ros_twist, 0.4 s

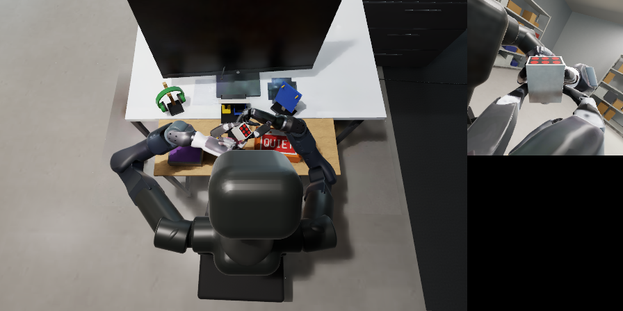R 329 5 354, -67 74 7, 68 57 46, 43, tips 17 87 173, 17 146 187, 0 92 117, -19 97 119, -36 103 117. L 319 1 377, 43 -82 37, -69 -56 -46, 43, tips -4 89 165, -3 149 176, 10 97 113, 24 100 112, 41 104 109. Camera -16 19 1138, 31 1 -95, 0 -100 -1

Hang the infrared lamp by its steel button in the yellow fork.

right_twist: {linear: {x: 0.001, y: -0.002, z: 0.000}, angular: {x: 0.00, y: 0.01, z: -0.01}}
right_gripper: {position: 0.000}
right_thumb: {thumb_x: 0.000, thumb_y: 0.000, thumb_z: 0.000}
right_index: {index_x: 0.000, index_y: 0.000, index_z: 0.000}
right_middle: {middle_x: 0.000, middle_y: 0.000, middle_z: 0.000}
right_ring: {ring_x: 0.000, ring_y: 0.000, ring_z: 0.000}
right_little: {little_x: 0.000, little_y: 0.000, little_z: 0.000}
left_twist: {linear: {x: 0.002, y: 0.000, z: 0.001}, angular: {x: 0.00, y: -0.01, z: 0.00}}
left_gripper: {position: 0.000}
left_thumb: {thumb_x: 0.000, thumb_y: 0.000, thumb_z: 0.000}
left_index: {index_x: 0.000, index_y: 0.000, index_z: 0.000}
left_middle: {middle_x: 0.000, middle_y: 0.000, middle_z: 0.000}
left_ring: {ring_x: 0.000, ring_y: 0.000, ring_z: 0.000}
left_little: {little_x: 0.000, little_y: 0.000, little_z: 0.000}
